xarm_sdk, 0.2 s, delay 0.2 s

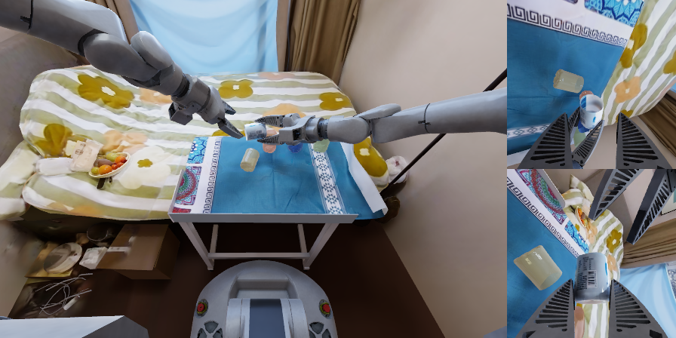R 649 11 142, 50 76 -42, 51 13 85, 63. L 607 94 205, 44 -45 -78, 90 29 34, 86. Base. Head 0 51. Camera 47 25 631, 65 1 -76, 1 -100 -1
right.set_servo_cartesian([649.0, 11.1, 141.7, 116.2, -18.5, 137.6])
right.set_gripper_position(449)
left.set_servo_cartesian([607.2, 93.6, 205.1, 156.5, 32.2, 94.8])
left.set_gripper_position(610)
base.move(0.0, 0.0, 0.0)
head.move(0.0, 50.7)

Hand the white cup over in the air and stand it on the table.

right.set_servo_cartesian([651.0, 14.5, 141.1, 115.3, -16.6, 139.3])
right.set_gripper_position(419)
left.set_servo_cartesian([608.0, 93.0, 201.4, 156.5, 32.2, 94.8])
left.set_gripper_position(620)
base.move(-0.1, 0.0, 0.0)
head.move(0.0, 50.5)
